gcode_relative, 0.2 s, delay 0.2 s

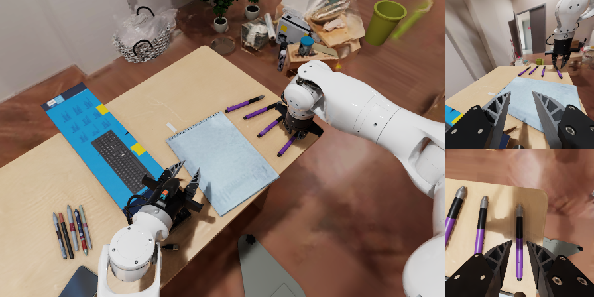R 400 -485 31, 4 -17 -99, -98 -18 -1, 29. L 465 -148 130, 46 -84 -27, -89 -43 -17, 37. Camera 155 2 763, 40 -34 -85, -64 -77 0

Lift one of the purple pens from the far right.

T1 G91 G1 X-0.3 Y0.6 Z-2.7 A0.0 B0.0 C0.0 S29.9
T2 G91 G1 X0.0 Y0.0 Z0.0 A0.0 B0.0 C0.0 S36.0
